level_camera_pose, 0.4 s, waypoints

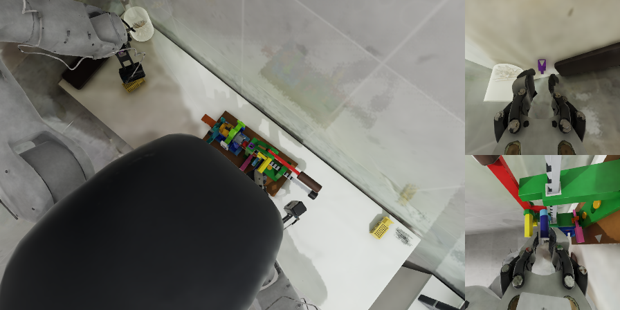R 66 882 115, 4 -7 100, -12 99 7, 20. L -356 948 519, -18 91 37, -91 -2 -40, 24. Camera 994, 0 98 18, 100 0 0
R517720279504493600488599507020 L411737380482591537409498460024

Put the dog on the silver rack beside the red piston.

L410742382482591538409499460025
